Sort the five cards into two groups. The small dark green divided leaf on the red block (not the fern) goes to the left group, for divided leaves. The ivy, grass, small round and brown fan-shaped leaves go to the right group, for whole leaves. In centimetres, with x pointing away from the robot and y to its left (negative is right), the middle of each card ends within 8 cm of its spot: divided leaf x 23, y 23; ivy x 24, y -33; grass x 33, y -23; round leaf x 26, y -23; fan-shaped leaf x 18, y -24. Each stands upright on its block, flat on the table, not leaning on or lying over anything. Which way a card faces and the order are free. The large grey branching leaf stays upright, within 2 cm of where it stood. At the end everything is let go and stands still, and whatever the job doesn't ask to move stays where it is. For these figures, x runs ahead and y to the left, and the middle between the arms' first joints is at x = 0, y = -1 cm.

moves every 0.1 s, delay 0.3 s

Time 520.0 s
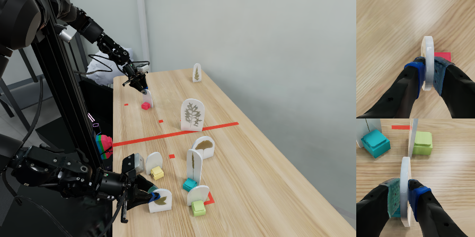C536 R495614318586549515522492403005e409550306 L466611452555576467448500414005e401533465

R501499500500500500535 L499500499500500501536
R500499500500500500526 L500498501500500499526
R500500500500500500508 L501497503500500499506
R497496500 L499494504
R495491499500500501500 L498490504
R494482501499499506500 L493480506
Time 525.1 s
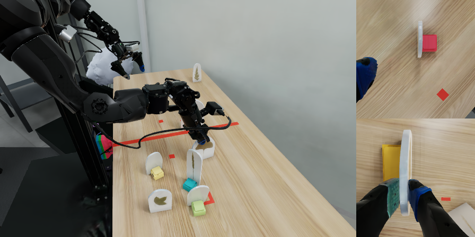C536 R525614364533594511543496410006e461554331 L455590457554577467448500415093e393510467

hold
R499497499
R499494498
R495490496
R491489490500499500495
R490493491
R492497493
R495499496
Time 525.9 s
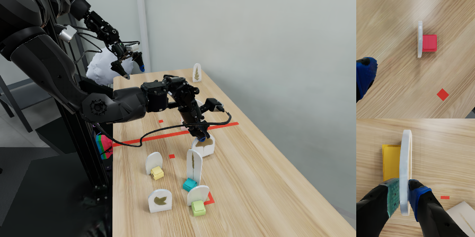C536 R524609364534594511545495411006e460554329 L455590457554577467448500415093e393510467

R497500497
R497501498
R498501498
R498502497
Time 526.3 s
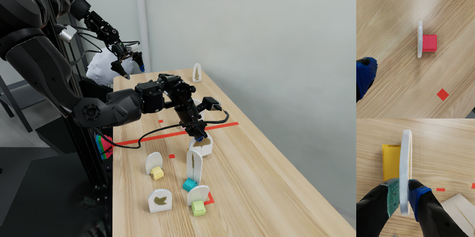C536 R522608362534593512545495411006e459554326 L455590457554577467448500415093e393510467

R498501497
R498501498
hold
hold
